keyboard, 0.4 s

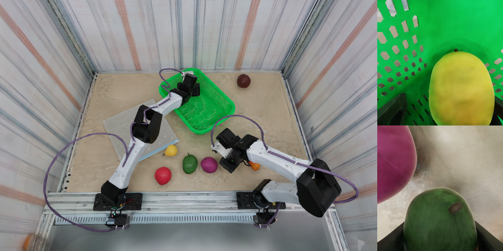R 176 909 321, -7 99 10, 65 -4 76, 50. L 8 932 778, 14 62 77, 99 -15 -7, 72. Camera 956, 0 87 49, 100 0 0

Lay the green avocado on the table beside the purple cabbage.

R> d1 f5 x6 L> d4 f3 w2
